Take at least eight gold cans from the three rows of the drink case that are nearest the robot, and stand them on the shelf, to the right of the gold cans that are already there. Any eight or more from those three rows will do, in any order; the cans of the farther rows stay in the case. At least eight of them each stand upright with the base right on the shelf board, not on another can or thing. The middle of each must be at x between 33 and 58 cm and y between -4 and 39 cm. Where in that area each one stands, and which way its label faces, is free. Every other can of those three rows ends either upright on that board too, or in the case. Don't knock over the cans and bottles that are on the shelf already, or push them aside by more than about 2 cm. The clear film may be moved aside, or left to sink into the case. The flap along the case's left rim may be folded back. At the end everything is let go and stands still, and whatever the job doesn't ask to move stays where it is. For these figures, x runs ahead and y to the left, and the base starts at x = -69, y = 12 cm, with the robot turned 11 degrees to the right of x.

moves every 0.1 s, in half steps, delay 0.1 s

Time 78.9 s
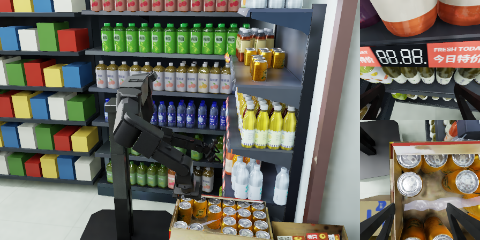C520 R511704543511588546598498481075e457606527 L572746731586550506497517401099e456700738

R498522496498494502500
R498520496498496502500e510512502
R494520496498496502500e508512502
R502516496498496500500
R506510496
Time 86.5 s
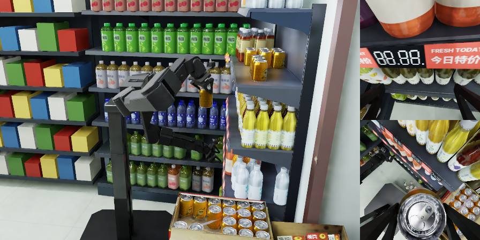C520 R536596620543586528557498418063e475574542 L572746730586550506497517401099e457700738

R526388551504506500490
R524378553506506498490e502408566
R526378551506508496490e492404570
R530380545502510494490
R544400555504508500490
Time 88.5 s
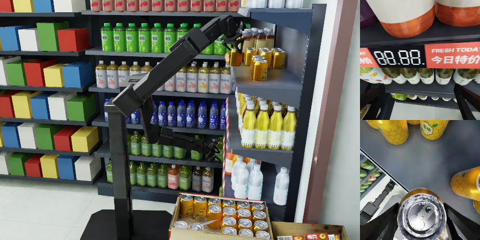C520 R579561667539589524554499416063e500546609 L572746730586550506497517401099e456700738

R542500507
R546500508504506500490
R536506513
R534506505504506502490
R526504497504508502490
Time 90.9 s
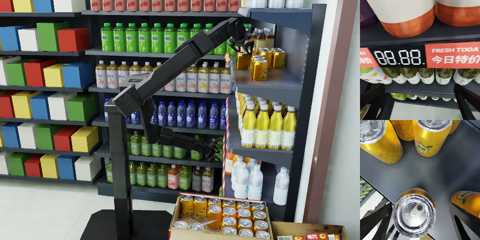C520 R590563671540588525552500415084e505550621 L572746730586550506497517401099e456700738

hold
hold
R475496485
R449494470
R429490460496494500500
R421478462500494496500
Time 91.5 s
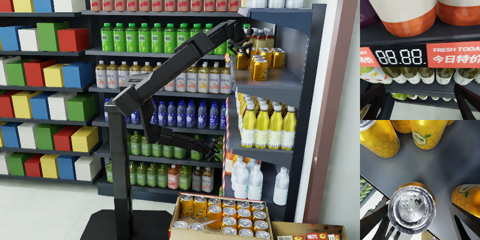C520 R584565665540589524550501413084e503548612 L572746731586550506497517401099e456700738

R419488472502492492500
R419500472500490494500
R417496471500492494500
R417492471502494494500
R417492472502492494500e462500419
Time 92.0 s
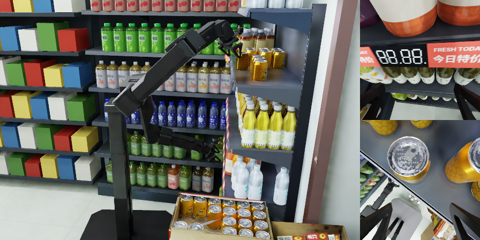C520 R570564656544586526550500413084e494544591 L572746731586550506497517401099e456700738

R421496468502494492500e464506419
R421502466502494492500
R421504466502492492500
R425506464502492492500
R429518460502494492500
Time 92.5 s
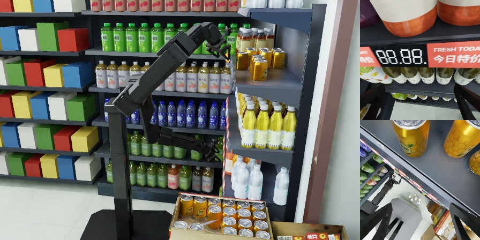C520 R555565647549583529551500414084e485547573 L572746731586550506497517401099e456700738

R433526460502496494500
R439534460500492496500
R447540462500490496500e478542433
R453546461500492498500e482548437
R465558463500492498500
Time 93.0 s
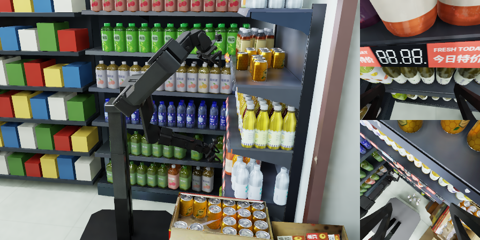C520 R545573636551580532553500415084e478554558 L572746731586550506497517401099e456700738

R473566463498492500500
R477566463498492500500
R479566461498494500493
R479570461498494502493
R479568463498494502495
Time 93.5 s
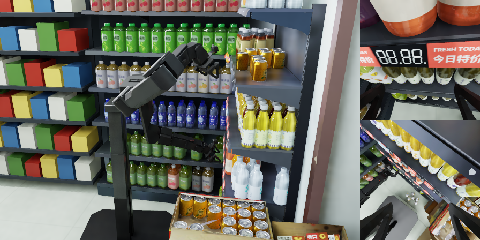C520 R541587627550580534557500417077e475565547 L572746731586550506497517401099e456700738

R481570463
R481570463498494502500
R479570463498494502500
R481568463
R477568465500494502500
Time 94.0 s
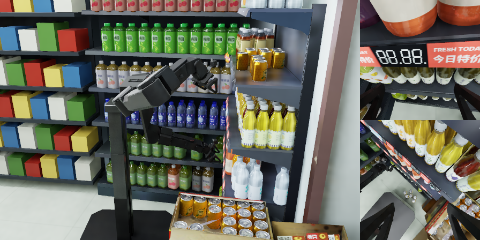C520 R540603617550580535558499419077e469575538 L572746731586550506497517401099e456700738

R477566465500494502500e471550467
R481568461
R479566467502494502500
R479560469500494502500
R481566463500496502500
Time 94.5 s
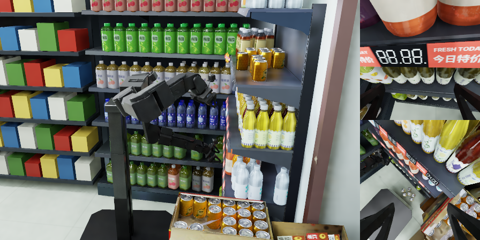C520 R538618608548580536561499421077e463586532 L572746731586550506497517401099e456700738

R481566463
R479566463500498504500
R481562463500496502500
R483562463502494502500
R487560456
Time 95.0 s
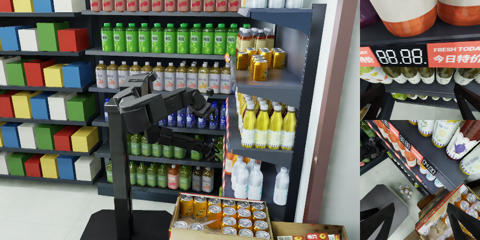C520 R535634600546580539566498425077e455594528 L572746731586550506497517401099e456700738

R494558450502500502500
R496556450500498502500
R496556446500500504500
R498554446500496504500
R498554442500492504500
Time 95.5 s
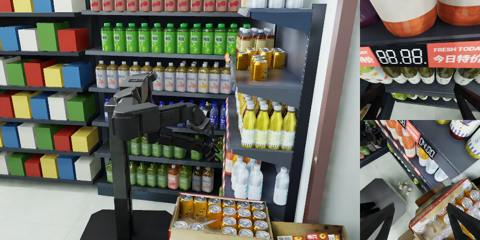C520 R533648590542581541571498430077e449598526 L572746731586550506497517401099e456700738

R502554440500492504500
R504554436498494504500
R504554436498492504500
R504550438498492504500
R508550436496494504500
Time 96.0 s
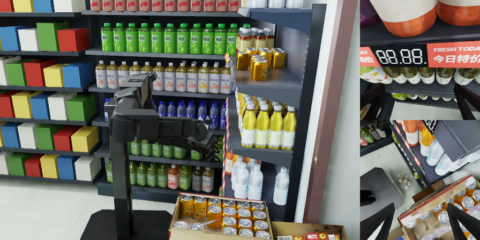C520 R533662577535582545580499440077e450600526 L572746731586550506497517401099e456700738

R508548438496490504500
R508548442496490504500
R514548444496490502500
R512548446496486502500
R512546444496488504500
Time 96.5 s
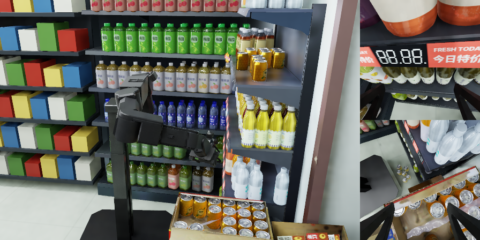C520 R533674564528584546587498451077e455601527 L572746731586550506497517401099e456700738

R514546444496490504500
R514546442496488502500
R512546444496488502500
R514542446496490502500
R516540447496488500500
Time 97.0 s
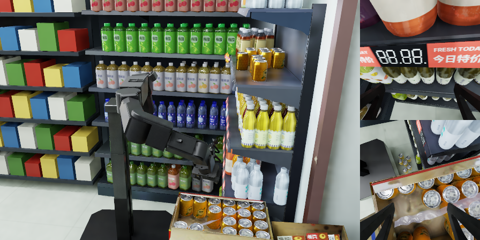C520 R534688550519587546593500463077e466603529 L572746731586550506497517401099e456700738

R519540451496488500500
R517544457498486500500
R515546462498484500500
R513540472498486500500
R512536484498490500500
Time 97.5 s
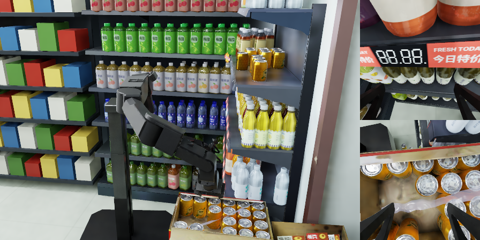C520 R536699539512588546597499477077e477608533 L572746731586550506497517401099e456700738

R506536492498492502500
R502534496498492502500
R504524500e514520508
R502518500500496500500e508518506
R506512504
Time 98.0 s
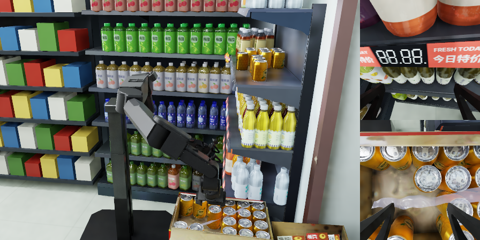C520 R535708537508589545598500482077e483612536 L572746731586550506497517401099e456700738

R512508504502496498500
R512510508502494498500
R508512504
R504512504502496500500
R502506502
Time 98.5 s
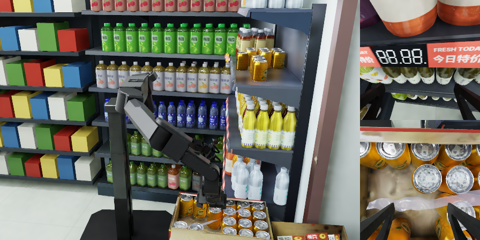C520 R536710536508588546599499485077e485614537 L572746731586550506497517401099e456700738

R504502504
R506496508
R506496506
R506496508
R506498506
R504496508
R504496504
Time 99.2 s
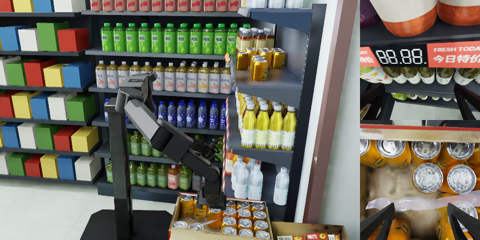C520 R536711537507588546599499486077e486615538 L572746731586550506497517401099e456700738

R502496502
R502496502
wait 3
R504512506
R508526512
R506538514
R500540510
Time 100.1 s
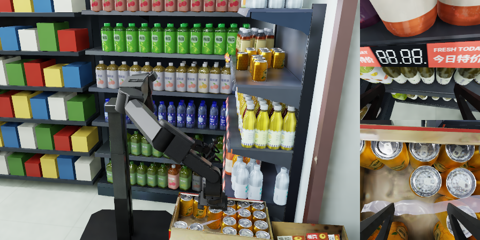C520 R538715539507588547599499487077e488617539 L572746731586550506497517401099e456700738

R498530504
R498522504
R502510514
R505506524
R505500542
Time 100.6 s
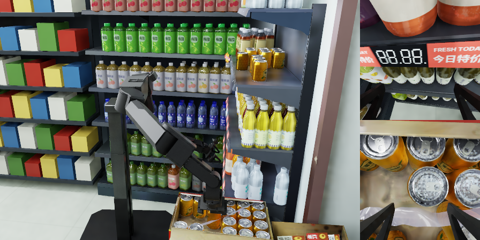C520 R538720540508589544599499485077e490621540 L572746731586550506497517401099e456700738

R502500560
R496504550
R491508530
R488516516
R488518514
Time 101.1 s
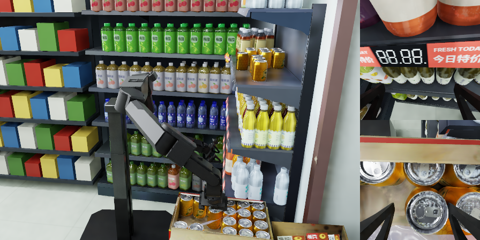C520 R539721549508589545599499486077e490621540 L572746731586550506497517401099e456700738

R488514512
R490508510
R490506510502500502460
R490506510502500502460
R486506510502498504460
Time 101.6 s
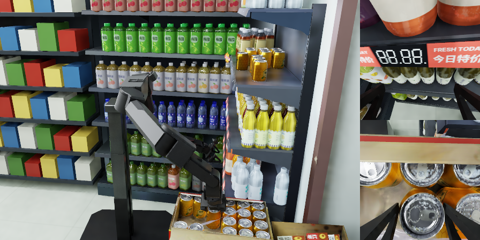C520 R540722549510589545599497485062e490622540 L572746731586550506497517401099e456700738

R486506510502498504460
R486506508502498504460
R488504508502498504460
R490476508502504504490
R492448506500510502490
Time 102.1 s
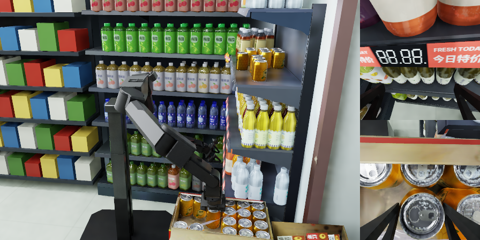C520 R539722549508589544599499483062e487620539 L572746731586550506497517401099e456700738

R496406508504522498490
R514372502504532492490
R534348489502536486490
R530352487500538488490
R520404491502522490490
